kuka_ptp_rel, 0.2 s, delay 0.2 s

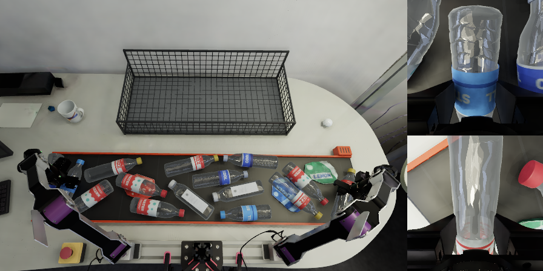R joints -55 117 83 -57 0 -26, 213 -599 56, -2 1 -100, 47 88 0, 49. L joints 47 118 85 -58 -1 58, 252 568 55, -3 0 -100, 18 98 -1, 46. Camera 2 2 1048, 45 0 -90, 1 -100 1

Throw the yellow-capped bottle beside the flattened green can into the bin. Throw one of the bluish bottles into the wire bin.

R: PTP_REL {A1 -0.61, A2 -4.10, A3 2.89, A4 -6.39, A5 -5.31, A6 1.16}
R: GRIP(4.8)
L: PTP_REL {A1 -1.26, A2 -8.17, A3 -2.19, A4 -0.65, A5 0.49, A6 0.84}
L: GRIP(0.3)
